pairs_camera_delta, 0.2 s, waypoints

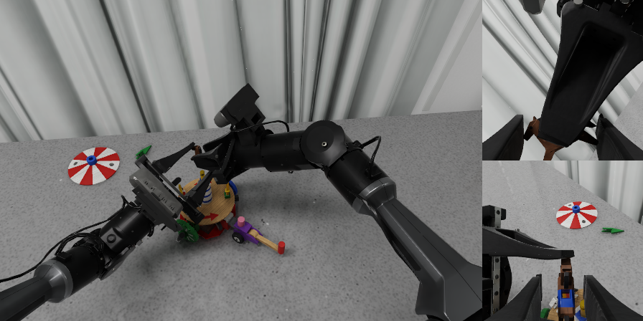R -60 -10 586, -83 8 56, 42 -57 71, 30. L -70 1 590, 67 -69 27, 67 72 19, 50. Camera 654, 0 -66 -75

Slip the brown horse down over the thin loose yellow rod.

R: position x=-1 y=+0 z=+4 rotation rx=+0.5 ry=+0.1 rz=-0.7 grip=-1 | L: position x=+0 y=+0 z=+0 rotation rx=+0.0 ry=+0.0 rz=-0.2 grip=-42
